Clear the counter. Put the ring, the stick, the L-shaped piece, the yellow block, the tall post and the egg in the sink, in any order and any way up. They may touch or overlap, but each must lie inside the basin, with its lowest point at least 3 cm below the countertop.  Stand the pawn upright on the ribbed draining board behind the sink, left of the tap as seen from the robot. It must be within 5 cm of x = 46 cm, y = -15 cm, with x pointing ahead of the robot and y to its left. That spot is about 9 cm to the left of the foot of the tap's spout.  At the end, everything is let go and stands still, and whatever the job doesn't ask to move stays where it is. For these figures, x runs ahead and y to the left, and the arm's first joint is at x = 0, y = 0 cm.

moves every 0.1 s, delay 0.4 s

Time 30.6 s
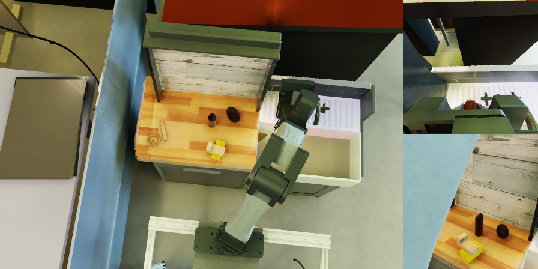C574 R572819368507565576600501490026

R499511497
R498512497
R498512496
R498511495
R498506497
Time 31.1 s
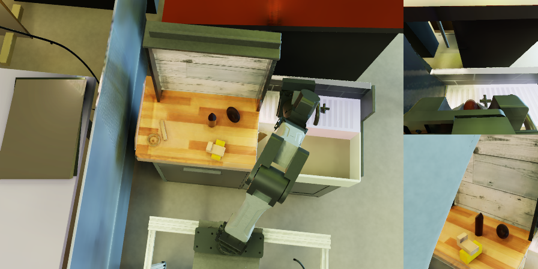C574 R573818369508563577599501490026

hold
R501498501
hold
hold
hold
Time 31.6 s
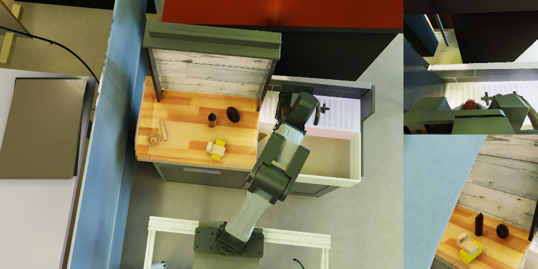C574 R572821368507564576599501489026

R500499500499500500529
R500499500499500500529
R500499500499500500528
R500499500499500500508
hold
hold
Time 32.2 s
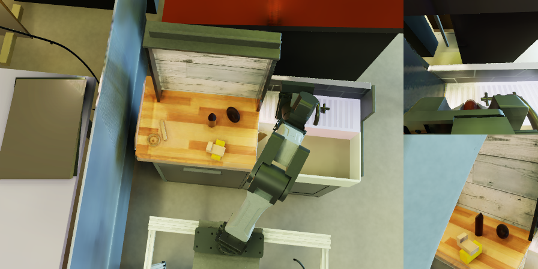C574 R572821368508564577599501489037

hold
hold
R501498501
R498488486499498501500
R496479470497496502500
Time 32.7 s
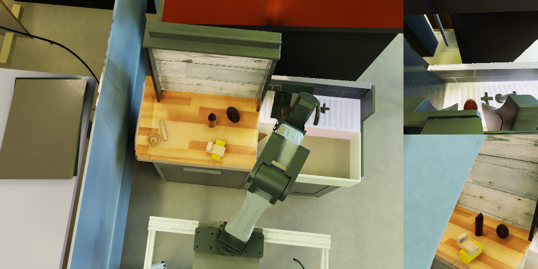C574 R572821368508564576599501489055

R489464452496497503500
R485453441495498504500
R473455437495502504519
R461462436495506504519
R447483436494511504510
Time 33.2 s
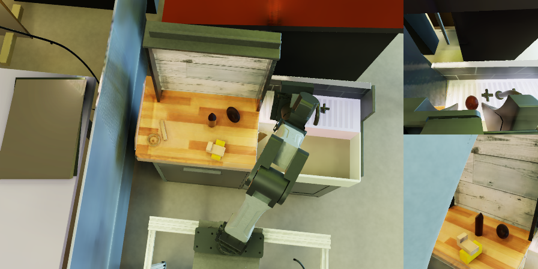C574 R571818364506567574599502490055

R441498439494516504500
R436512443493518504500
R438519444493520503500
R441520448495520503500
R443519451497520502500
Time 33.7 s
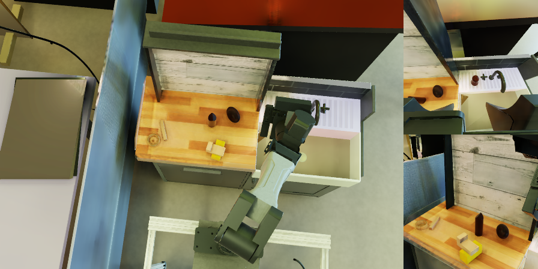C574 R560797343511566574599501485075

R449522462497518502500
R453525472497516501500
R465522487498514502500
R472515499501511503500
R485512502502509502500
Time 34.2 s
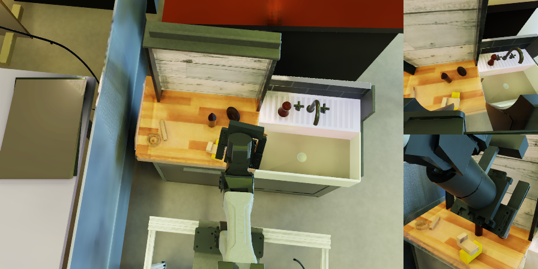C574 R529800326516569571597502476074

R490509503502506501500
R493503506503504501500
R497500506503503502500
R499498507504503502500
R499496507504502502500
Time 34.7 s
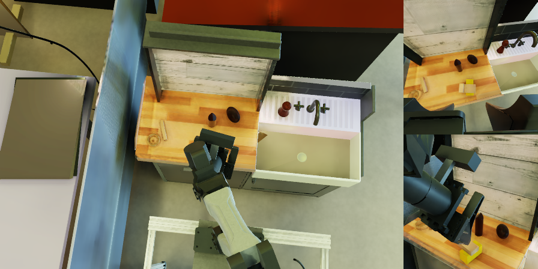C574 R513807321520572566596500471074

R499496507504502502500
R499497507504501502500
R499497506503501502500
R499498504
hold
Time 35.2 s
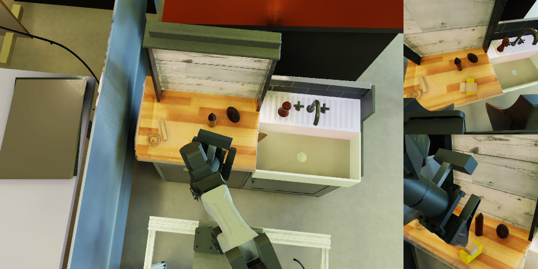C574 R513808321521572566595500469074

hold
hold
hold
hold
hold
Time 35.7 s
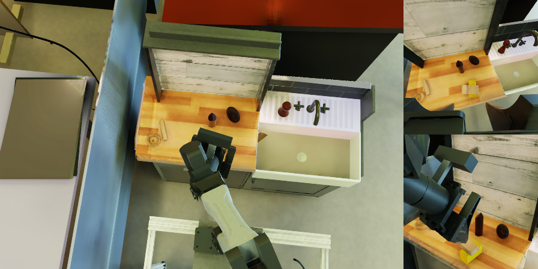C574 R512807323520570568595502469074

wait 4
R503507510501498500500
R505513521502497501500
R508522527503498501500
R507527528503498500500
R502527521503497500500
R497524516503496500500
R495519510503496501500
R495516507502496501500
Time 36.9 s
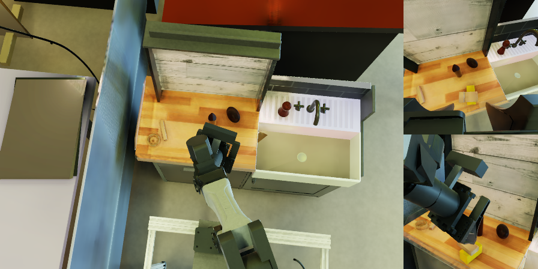C574 R515812328522571567594503466074

R496512504502497501500
R497510503
R498508500500498500500
R499508498
R499506496498498499500
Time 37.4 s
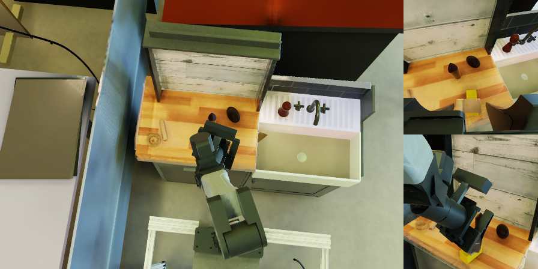C574 R516821332522570568594503467074

R500505496498498499500
R500505495498498499500
R500505495498498499500
R500505495498498499500
R500505495498498499500
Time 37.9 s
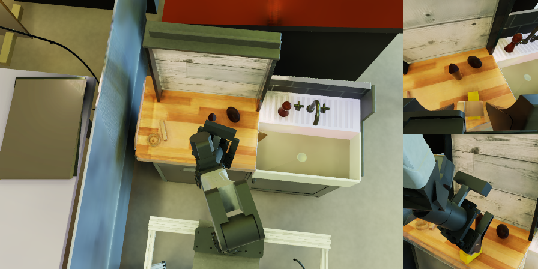C574 R515822333522569569594504467074

R500504496
R499502498
hold
hold
hold
R501501498499500500460
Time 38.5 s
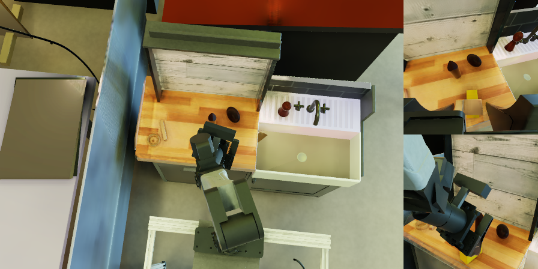C574 R516824332521570568595502468074

R502502496498501499460
R501489492497500499460
R500476487495500498460
R500466492498501499460
R498461501502501501460
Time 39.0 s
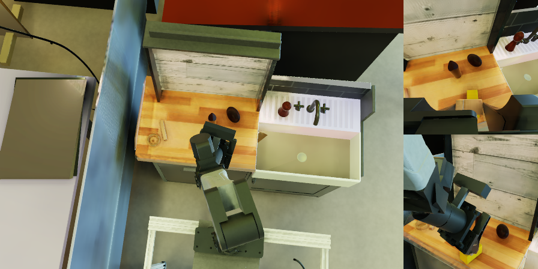C574 R515824332521570568595502468057

R499475502
R501488498
R502496496
R501496498
R500494501
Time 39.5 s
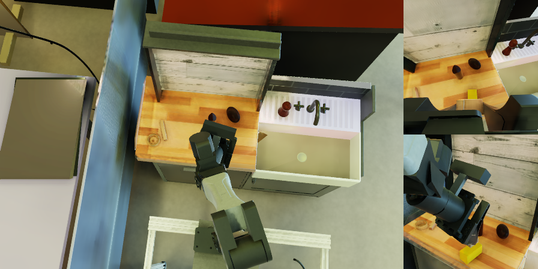C574 R515814332520570569595503469054

R500493503
R500493503
R500493504
R500495503
R501498501
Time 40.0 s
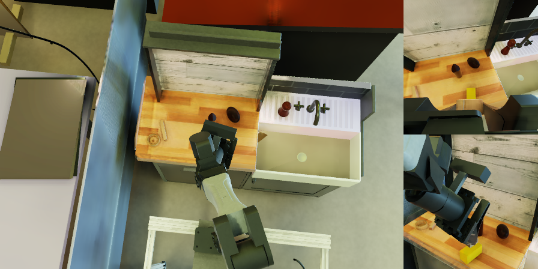C574 R515814330521572567595501469054

hold
hold
hold
hold
hold
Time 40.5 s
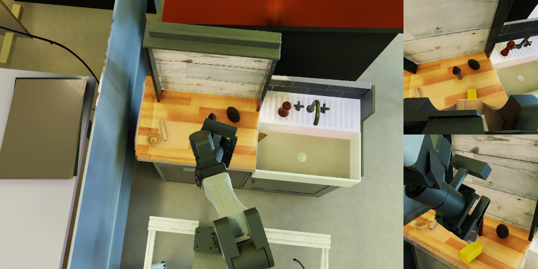C574 R515813331521571567595503468054

R509501506502493499490
R517502512503486499490
R538508514503481498490
R551515513502478497490
R563515516503477496490
R566513519504476496490
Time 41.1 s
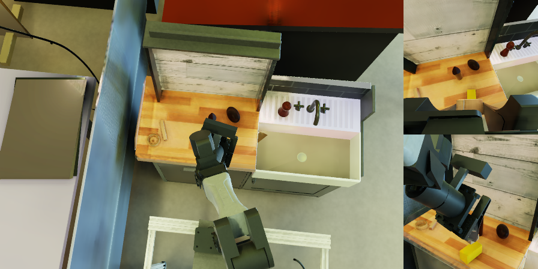C574 R517812332520570568595502469054

R567513519505476496490
R568510522506477496490
R570518525507483496490
R571528522507489495490
R549542521507491495490
